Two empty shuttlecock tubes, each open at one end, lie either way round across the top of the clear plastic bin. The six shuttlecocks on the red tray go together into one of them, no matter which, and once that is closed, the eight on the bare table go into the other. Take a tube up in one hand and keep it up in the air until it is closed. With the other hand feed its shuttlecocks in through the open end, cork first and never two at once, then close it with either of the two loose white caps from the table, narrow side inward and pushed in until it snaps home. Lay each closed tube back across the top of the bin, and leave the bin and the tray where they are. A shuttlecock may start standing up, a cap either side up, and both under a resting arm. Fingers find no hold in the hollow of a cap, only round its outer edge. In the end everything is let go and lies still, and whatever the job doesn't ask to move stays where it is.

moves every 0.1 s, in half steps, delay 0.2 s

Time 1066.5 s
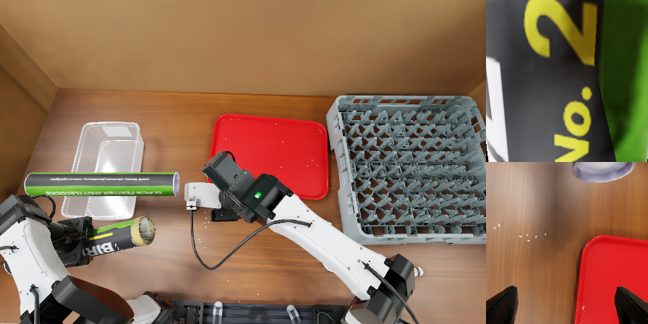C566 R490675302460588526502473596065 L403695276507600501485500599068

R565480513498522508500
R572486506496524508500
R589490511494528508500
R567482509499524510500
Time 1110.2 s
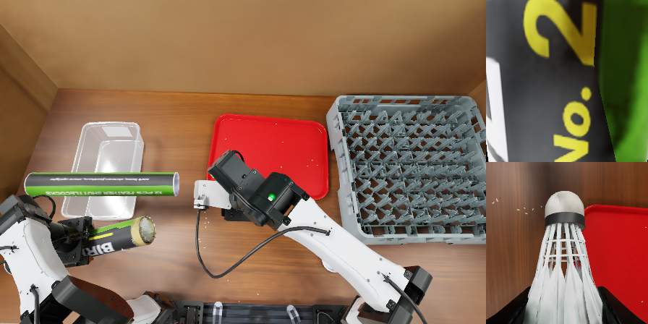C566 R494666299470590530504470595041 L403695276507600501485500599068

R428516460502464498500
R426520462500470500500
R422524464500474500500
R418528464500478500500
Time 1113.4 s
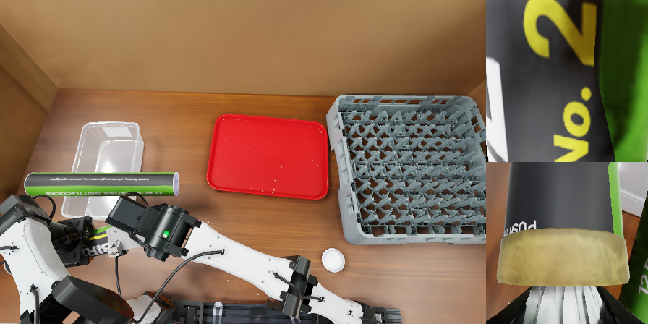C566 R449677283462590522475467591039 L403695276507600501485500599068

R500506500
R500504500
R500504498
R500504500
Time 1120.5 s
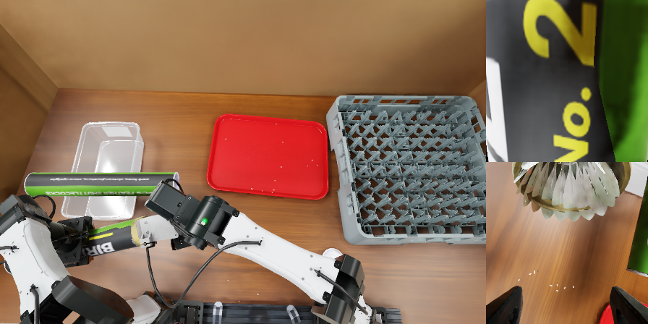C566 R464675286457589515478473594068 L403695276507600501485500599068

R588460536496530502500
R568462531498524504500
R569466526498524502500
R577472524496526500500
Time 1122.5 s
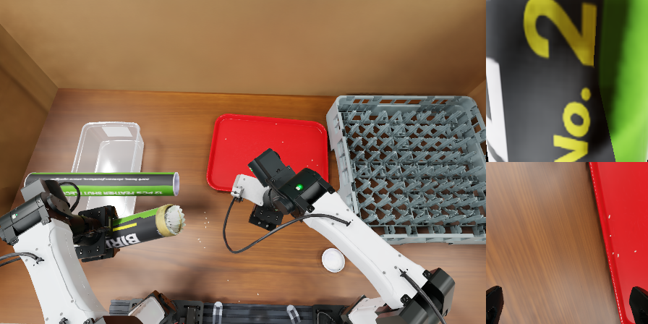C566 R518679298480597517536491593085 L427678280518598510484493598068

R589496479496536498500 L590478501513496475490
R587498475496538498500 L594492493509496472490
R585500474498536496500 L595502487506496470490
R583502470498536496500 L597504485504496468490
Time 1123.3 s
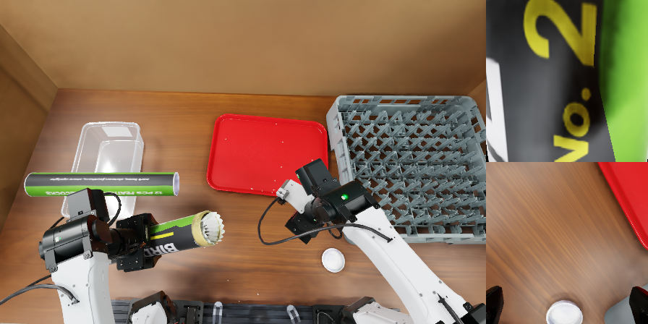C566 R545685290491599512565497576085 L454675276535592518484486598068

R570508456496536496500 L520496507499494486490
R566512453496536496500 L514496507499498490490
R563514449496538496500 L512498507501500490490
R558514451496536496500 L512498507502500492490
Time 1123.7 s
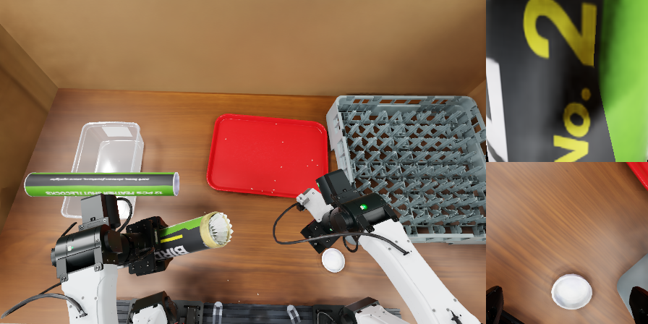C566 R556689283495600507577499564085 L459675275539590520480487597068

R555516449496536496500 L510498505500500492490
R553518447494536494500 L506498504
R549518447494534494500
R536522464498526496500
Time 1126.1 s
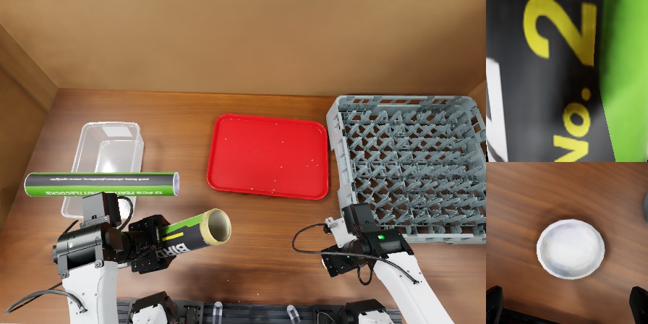C566 R571705266501600499594500534085 L461675276544588521479488597068

hold
R500524500
R502544500
R502554496
R502540492492498500500
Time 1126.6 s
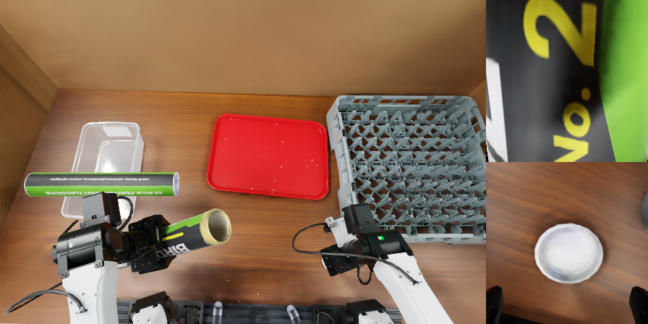C566 R571708268501600502594499533085 L461675276543588521479487597068

R502534492494498500500
R500532496
R500532494
R500528492494498500500
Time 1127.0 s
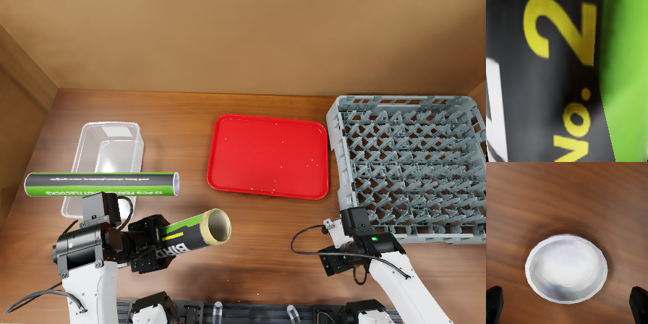C566 R571713267501600502595499532085 L461675276543588521479487597068

R502528492494498498500
R506528492494498498500
R506524492494498498500
R504522496
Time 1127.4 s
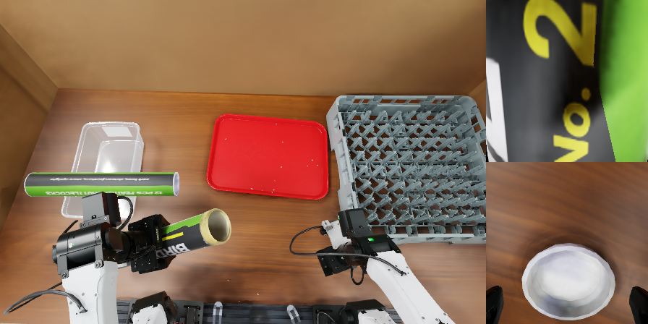C566 R571717267500600501595500532085 L461675276543588521479487597068

R504520496
R504514494
R504508494
R504506496
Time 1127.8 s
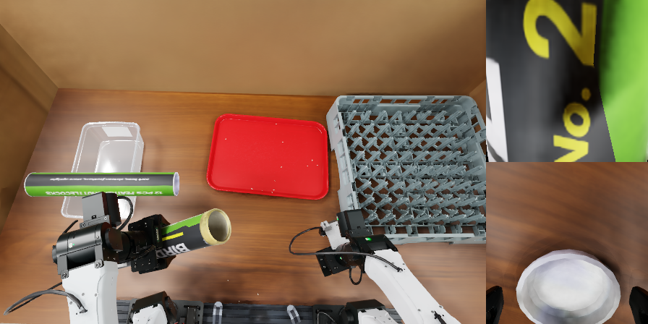C566 R571720267499600501595500532085 L461675276543588521479487597068

R504506496
R504506496
R504506496
R504504498
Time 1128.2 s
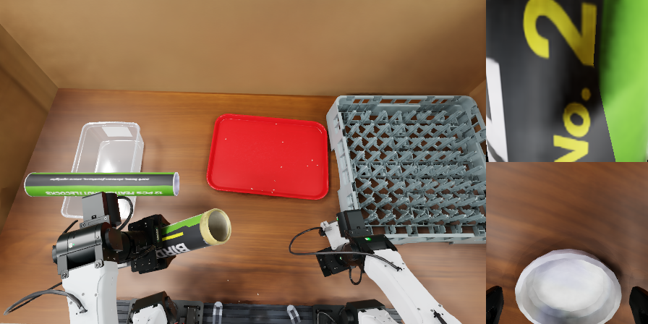C566 R571720267500600500595500532085 L461675276543588521479487597068

hold
hold
hold
hold
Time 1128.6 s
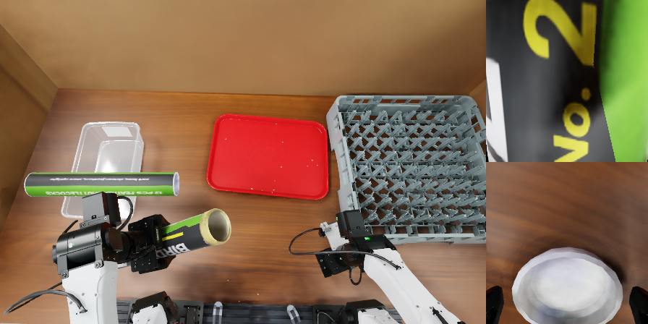C566 R571721267500600499594500533085 L461675276543588521479487597068

R500500502500500500473
R500498502500500500473
R496498500500498500487
R496498500500498502492
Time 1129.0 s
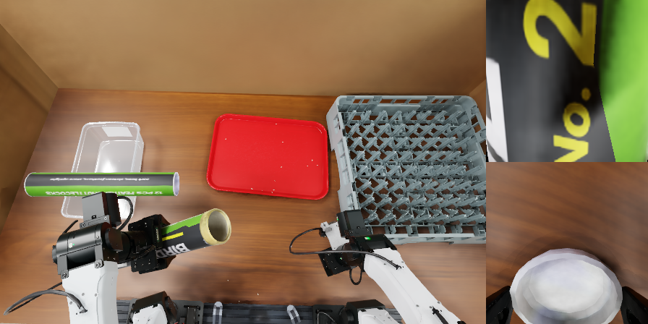C566 R572721267501600499594499533067 L461675276543588521479487597068

R494498500500500502492
R494496502500498502492
R493460520510500503490
R492422540518500503490
R494390530514500503490
R496378506502500502490
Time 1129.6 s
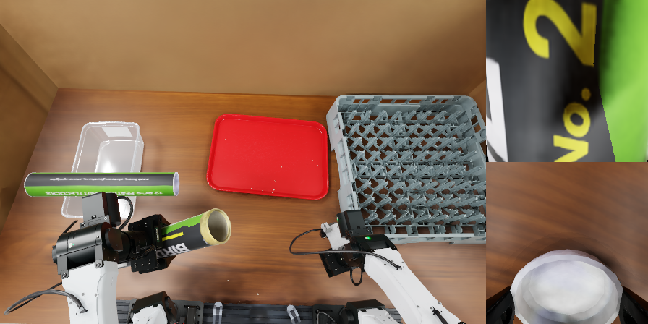C566 R572717266502600498594499533067 L461675276543588521479487597068

R498418498
R497456514508498502490
R495480516508498502490
R497484512506498502490
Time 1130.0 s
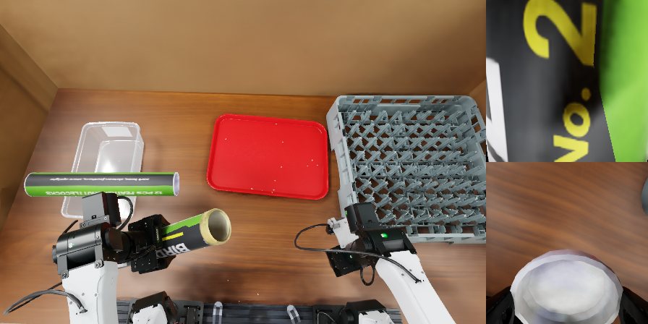C566 R572704266502600497594500533067 L461675276543588521479487597068

R497484512506500502490
R497484512506500502490
R497488510506500502490
R496492506
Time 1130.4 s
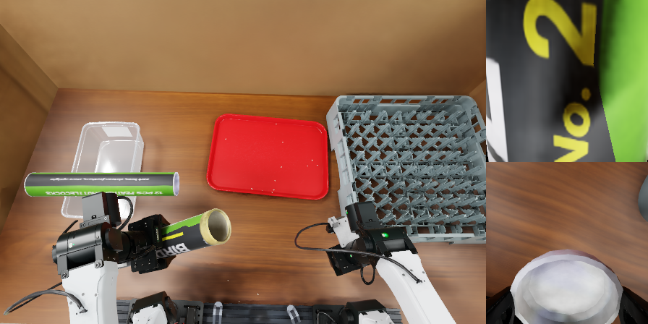C566 R572703267501600498594499533067 L461675276543588521479487597068

R498496502
hold
hold
hold
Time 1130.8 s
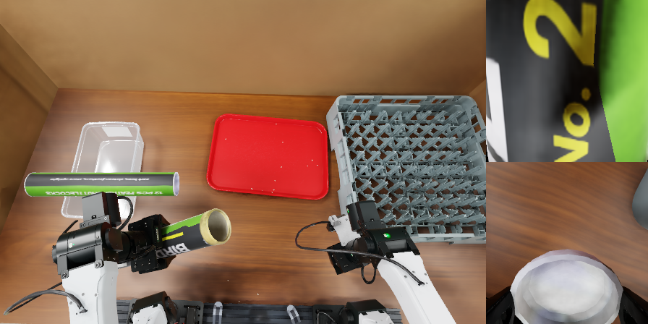C566 R572702267501600499594499533067 L461675276543588521479487597068

R473470525505508510490
R448442549509516520490
R427422564509524528490
R419422560504530532490
R414422550500532534490
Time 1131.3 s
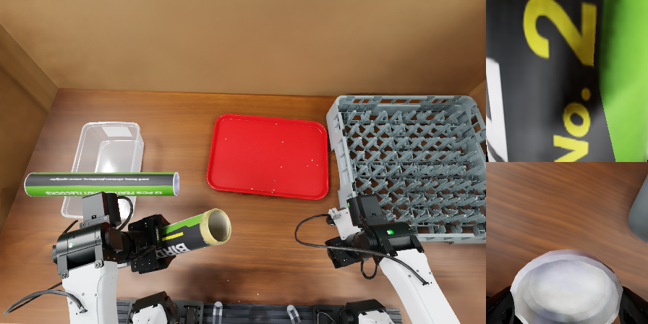C566 R567693274494600506595504529067 L461675276543588521479487597068

R410420547498532536490
R406418537494532536490
R404416533490532539490
R403416525486530539490
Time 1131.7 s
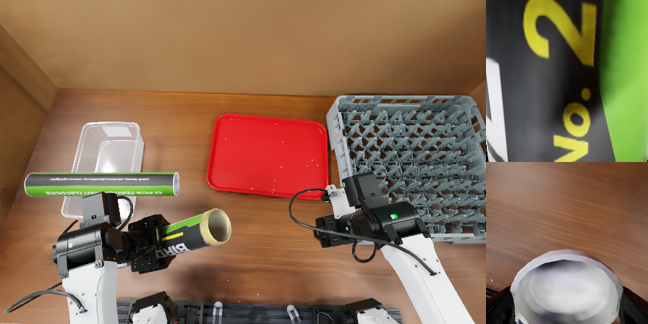C566 R553678283478597511596520518067 L461675276543588521479487597068

R403414521484528539490
R402412511480526539490
R402412507476526539490
R402412497472524539490
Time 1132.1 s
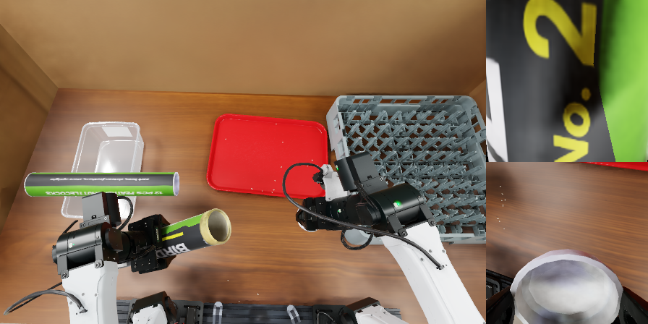C566 R539661287461591511592539506067 L461675276543588521479487597068

R401412491470522540490
R403410481466518540490
R405408475462516538490
R408410467458514536490
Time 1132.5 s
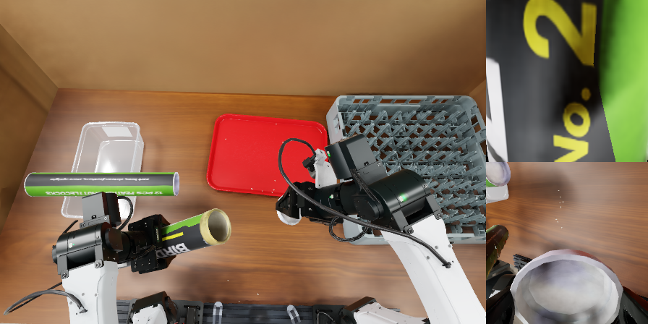C566 R526646287446584508584554495067 L461675276543588521479487597068

R410410461456512534490
R424448466463508526490
R439486477471506516490
R453512488476506507490
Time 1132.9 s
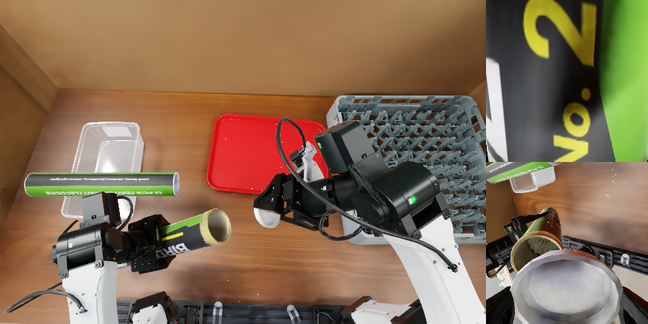C566 R511627280430571499570569481067 L461675276543588521479487597068

R462522494480504503490
R470528496482504499490
R474528495484502499490
R476528495486502499490
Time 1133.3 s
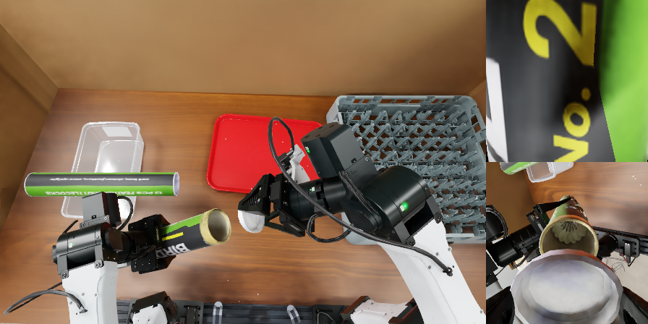C566 R506626279426567496566571477067 L461675276543588521479487597068

R476528493488500499490
R476526493488500499490
R482524493490500499490
R488522497492500496490
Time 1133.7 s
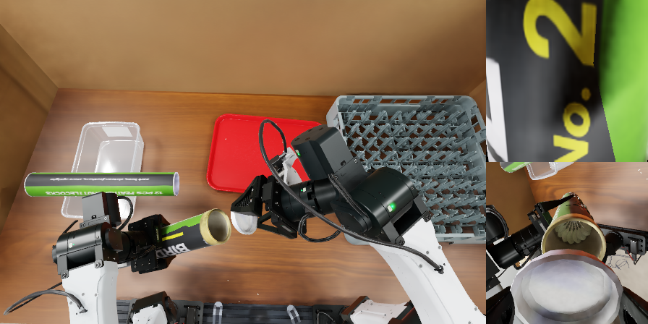C566 R502627279425566494565571474067 L461675276543588521479487597068

R492520496492500496490
R494518496494500496490
R494518498494500496490
R494518498494500496490
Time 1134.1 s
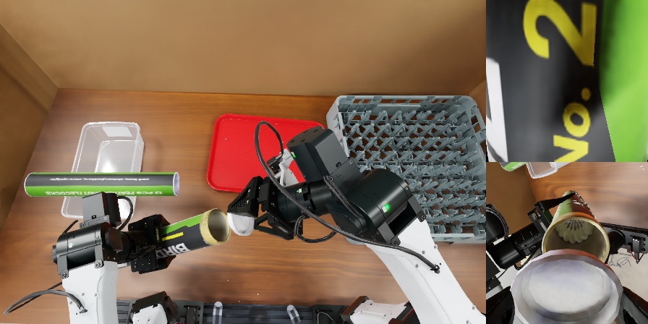C566 R501628278425566494565571473067 L461675276543588521479487597068

R496518500494500496490
R496514500
R496510502
R496506502
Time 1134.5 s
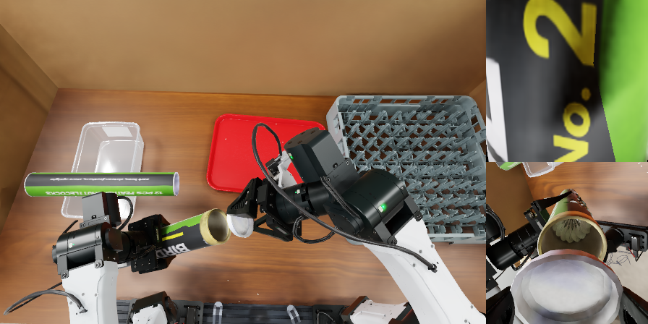C566 R501629278426567493566570472067 L461675276543588521479487597068

R498504502
R498504502
R498504502
R498504502
hold
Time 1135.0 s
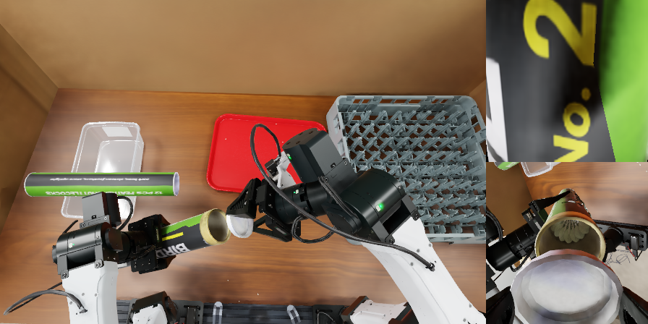C566 R501630278426567492566569471067 L461675276543588521479487597068

hold
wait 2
R490510501
R482518499
R482522497
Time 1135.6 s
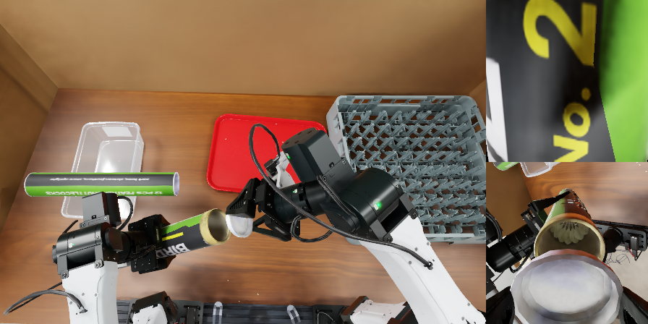C566 R500630278426567492566569471067 L461675276543588521479487597068

R486518497
R492512498
R494510498
R496508498
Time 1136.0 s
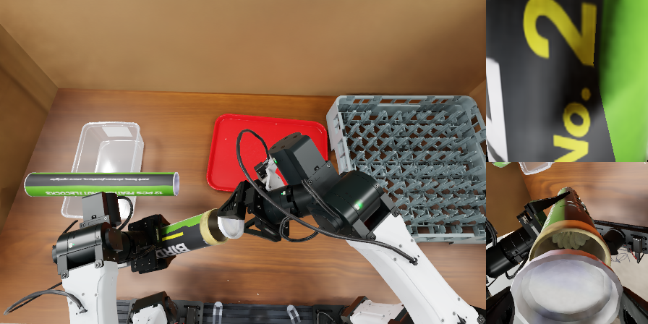C566 R496635278426567490566569472067 L461675276543588521479487597068

R496506498
R496504498
hold
R504496498
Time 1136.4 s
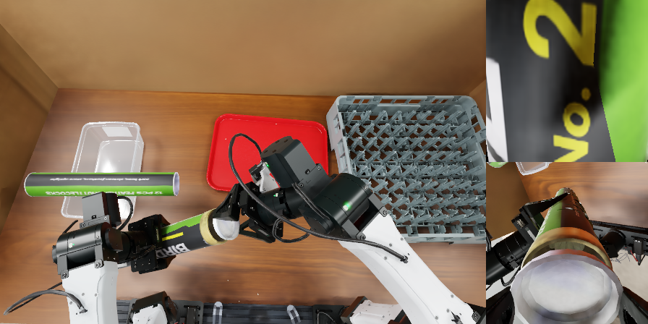C566 R494637278427567490567569471067 L461675276543588521479487597068

R506492500
R508490500
R508490500
R508490500
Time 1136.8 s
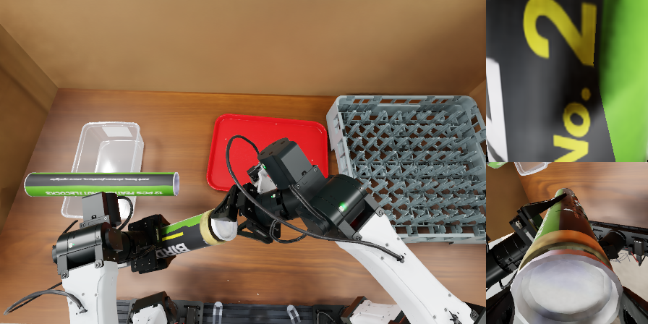C566 R493638278427567490567568470067 L461675276543588521479487597068

R508490500
R506490498
R506490498
R504492498
hold
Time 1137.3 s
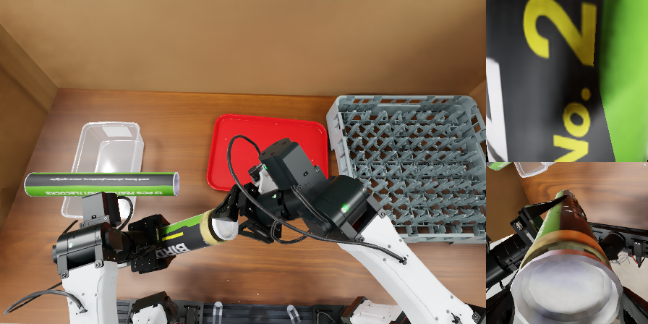C566 R494637278427568491567569471067 L461675276543588521479487597068

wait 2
R494506500
R488510499
R486514497
R486516495
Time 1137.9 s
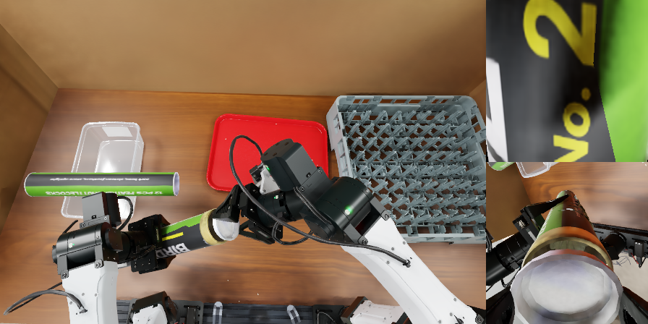C566 R494637278426567492566569471067 L461675276543588521479487597068

R486514495
R486514495
R488512497
R492508498
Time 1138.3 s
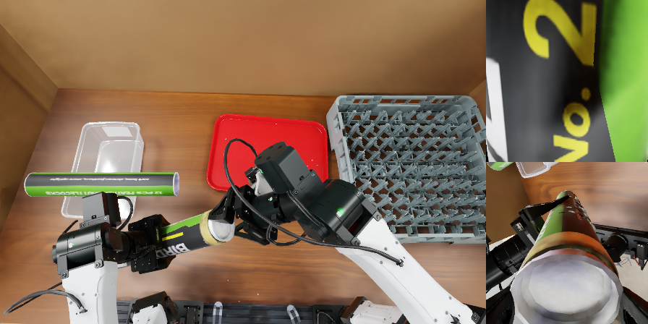C566 R492639277426567492566569471067 L461675276543588521479487597068

R494506498
R492506498
R494506498
R494506498
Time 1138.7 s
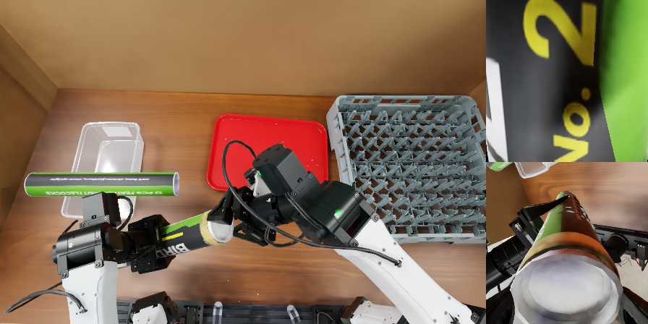C566 R491639277427567492566569471067 L461675276543588521479487597068

R496504498
R496504498
R496504498
R496504498
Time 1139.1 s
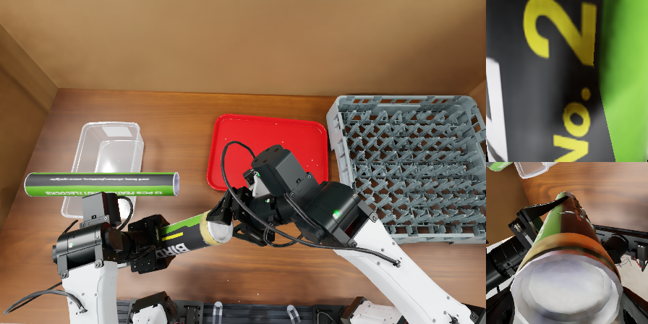C566 R491640277427567492566569471067 L461675276543588521479487597068

R496502498
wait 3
R498502498500500502516
R498500498500500502516
R502500498498500500510
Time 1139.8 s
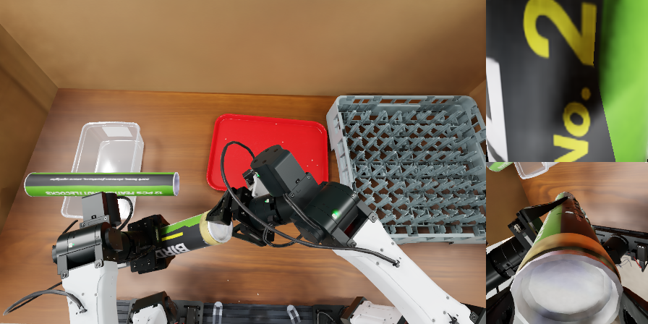C566 R490640277426567493566569471071 L461675276542588521479487597068

R508504500 L506498502
R524488501 L506498502
R540470504
R530464508 L496504498
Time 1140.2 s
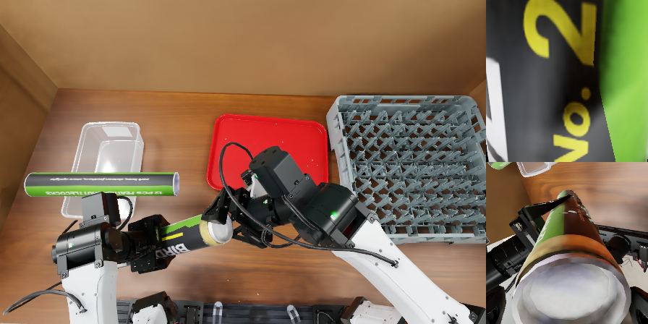C566 R490640276427567492566569471082 L461675276544587521480487597068

R519464515508500506500 L492504498
R511474515510500505500 L492504498498496504490
R507472516510500507500 L492504498
R507474516508502508500 L492504498
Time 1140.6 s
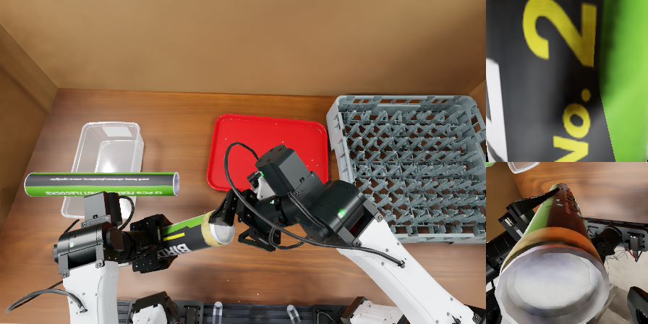C566 R494639275428569489568566469082 L462675276545587521481487597068

R507474516508502508500 L492504498
R505478512508502506500 L494504498
R502482506506500504500
R502490502
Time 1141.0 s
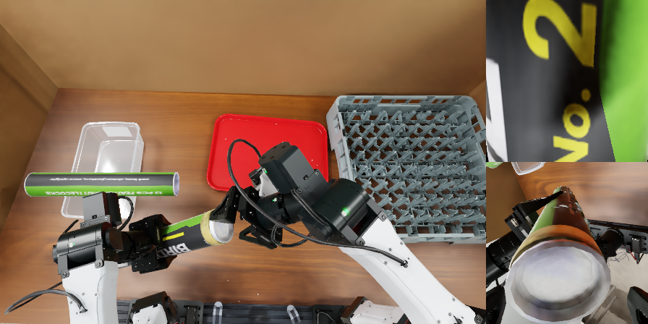C566 R494637276427568490567568470082 L461675276544588521480487597068

R502494502
hold
hold
hold
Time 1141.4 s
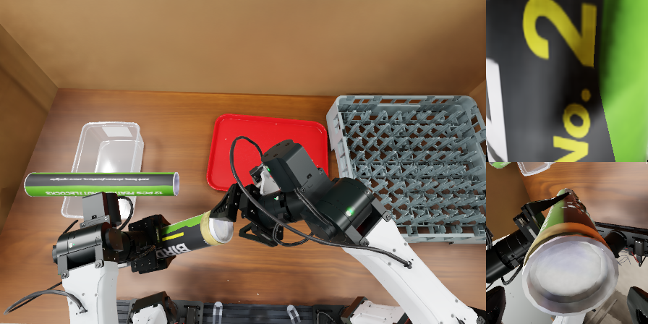C566 R494636277426567491566569472082 L461675276543588521480487597068

R502500498500500500460
R502500498500500500460
R498506496500500500482
R492512492
R488522495
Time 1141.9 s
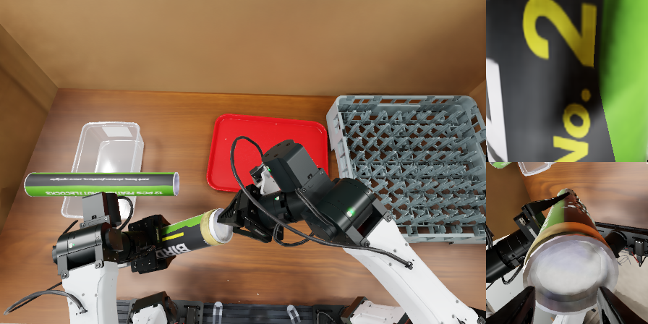C566 R494636277426567492566570472042 L461675276543588521480487597068

R484536493496502496500
R484546493494502494500
R486548491492502492500
R492544492492502492500
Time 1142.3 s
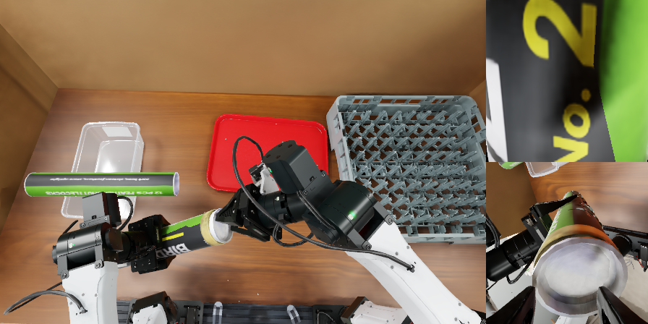C566 R493636277424565494564572474042 L461675276543588521480487597068

R492540492494502492500
R490540493494500492500
R490544493494500492500 L504498502
R490544493494500492500 L504498502
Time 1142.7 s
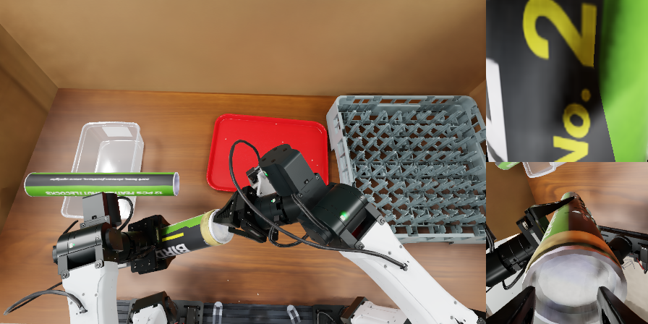C566 R492638277424565494564572473042 L461675276542588520480487597068

R492542492494500492500 L506496500
R492540492493500490500 L508496500
R492540492491500490500 L508496500
R492540492491500490500 L508496500
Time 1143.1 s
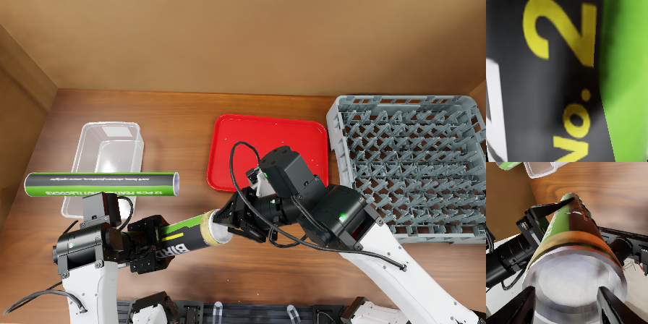C566 R492639278423564494563573474042 L460676276541589520480487597068

R492540492491500490500 L506496502
R492536492493500490500 L506494502
R494530494494500492500 L508492502
R496526496494500492500 L512492503504500492490
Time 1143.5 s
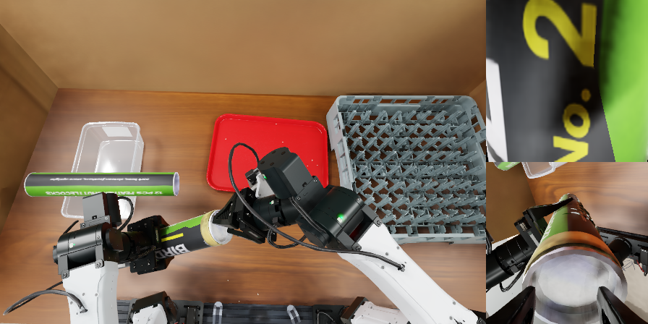C566 R491640277424565494564572473042 L460676276540590520481487597068

R498520500496500494500 L508492504502498494490
R498518500496500494500 L510492503502498494490
R498520500496500494500 L508492504502498494490
R498518500496500494500 L508492504502498494490
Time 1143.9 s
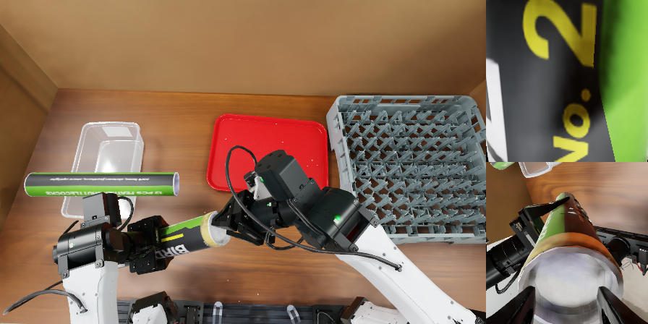C566 R491641277424565494564572473042 L460676276540589520481487597068

R498518500496500494500 L508492504502498494490
R498518500496500496500 L508492504502498494490
R498518500496500496500 L508492504502498494490
R498520498496500494500 L506492504
R498522498494500494500 L504494504
R498522498494500494500 L504494504
R498524498494500494500 L504494504
R496524498494498494500 L502496504
